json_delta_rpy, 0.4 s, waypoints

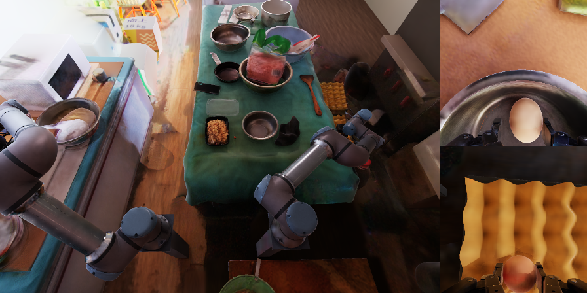R 692 -862 69, 10 10 -99, 99 2 10, 42. L 335 982 504, 0 0 -100, 70 71 0, 53. Camera -194 -15 1405, 53 1 -85, -1 -100 -2

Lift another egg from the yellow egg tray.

{"right": {"position": {"x": -0.5, "y": -0.6, "z": 5.7}, "rotation": {"roll": 0.0, "pitch": 0.0, "yaw": -0.1}, "grip": 0.29}, "left": {"position": {"x": 0.0, "y": -0.2, "z": 6.4}, "grip": 0.61}}
